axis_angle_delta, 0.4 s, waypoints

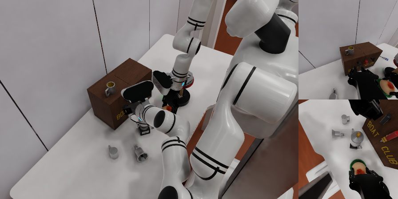R 264 9 62, 9 15 -98, 86 -51 0, 51. L 366 144 167, 70 -38 -60, -48 -88 0, 26. Camera 6 583 849, 34 -56 -76, -85 -53 0

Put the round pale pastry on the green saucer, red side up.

right position: 0.4 -0.1 -0.3; rotation: -0.76 -0.32 0.56 0.1; gripper: 4.5
left position: 0.0 0.0 0.0; rotation: 0.24 0.97 0.03 0.6; gripper: 2.5
